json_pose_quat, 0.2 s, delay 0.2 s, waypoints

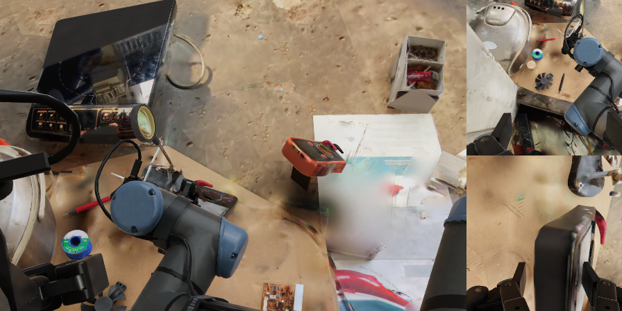R 597 -6 107, 35 -27 -90, 71 -56 44, 55. L 318 180 591, 49 -1 -87, 0 -100 1, 88. Camera 105 57 1030, 55 -17 -82, -29 -96 0
{"right": {"position": [0.597, -0.006, 0.107], "rotation": [0.204, 0.876, 0.425, 0.099], "gripper": 0.055}, "left": {"position": [0.318, 0.180, 0.591], "rotation": [0.004, 0.967, -0.001, 0.256], "gripper": 0.088}}

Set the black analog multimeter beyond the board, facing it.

{"right": {"rotation": [0.203, 0.874, 0.430, 0.097], "gripper": 0.014}, "left": {"position": [0.318, 0.179, 0.591]}}
